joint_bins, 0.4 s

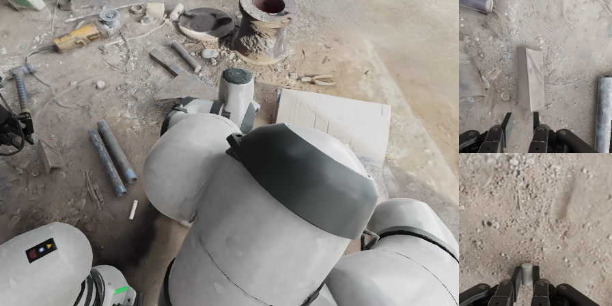R joints -82 -50 119 -130 70 134 -17, 425 -43 11, 0 0 -100, 5 -100 0, 19. L joints 35 2 -2 -144 0 145 2, 390 557 135, 0 0 -100, 50 -87 0, 29. Camera -1 3 759, 49 -5 -87, -3 -100 4

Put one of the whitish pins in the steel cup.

135 133 117 125 119 124 133 0 128 128 128 128 128 128 128 83
